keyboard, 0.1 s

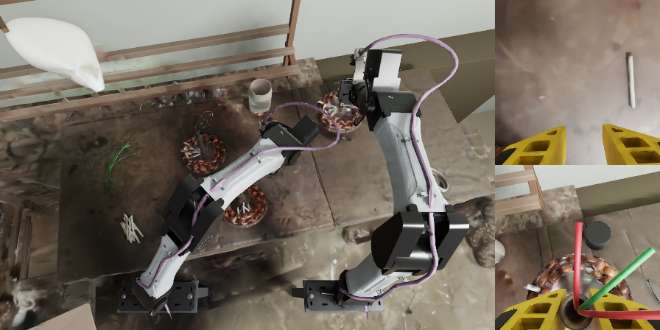R 265 619 479, 2 70 71, 100 -1 -2, 16. L 67 779 356, -9 93 37, 97 -1 24, 25. Camera 867, -1 92 39, 100 1 0

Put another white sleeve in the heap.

R> x16 L> d14 f11 w6
